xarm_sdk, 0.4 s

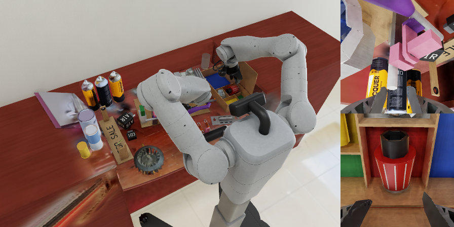R 486 -342 100, -1 -34 -94, 100 -2 0, 53. L 462 136 194, 64 37 -67, -54 84 -6, 25. Camera -363 525 1178, 57 -31 -76, -48 -88 0
right.set_servo_cartesian([485.9, -341.7, 100.0, -179.9, 20.1, 88.7])
right.set_gripper_position(550)
left.set_servo_cartesian([461.7, 135.7, 194.3, -175.2, 47.9, -143.5])
left.set_gripper_position(262)

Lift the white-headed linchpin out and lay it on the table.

right.set_servo_cartesian([485.9, -341.6, 100.2, -179.9, 20.1, 88.7])
right.set_gripper_position(547)
left.set_servo_cartesian([475.5, 141.1, 183.9, -177.6, 50.1, -145.3])
left.set_gripper_position(257)
